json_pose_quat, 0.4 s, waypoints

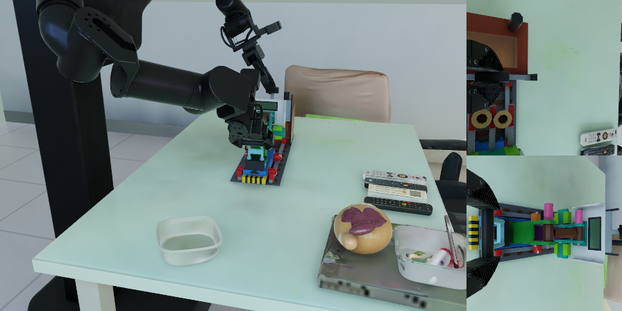R 383 -10 139, -4 77 -64, 100 6 0, 64. L 355 359 208, 49 3 -87, 7 -100 0, 14. Camera 648 -1114 556, -26 89 -37, 96 28 0
{"right": {"position": [0.383, -0.010, 0.139], "rotation": [0.309, -0.622, -0.658, -0.291], "gripper": 0.064}, "left": {"position": [0.355, 0.359, 0.208], "rotation": [0.009, -0.966, -0.031, -0.256], "gripper": 0.014}}

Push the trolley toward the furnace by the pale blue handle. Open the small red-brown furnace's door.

{"right": {"rotation": [0.309, -0.621, -0.660, -0.288], "gripper": 0.023}, "left": {"position": [0.355, 0.359, 0.220], "rotation": [0.007, -0.966, -0.031, -0.257], "gripper": 0.000}}
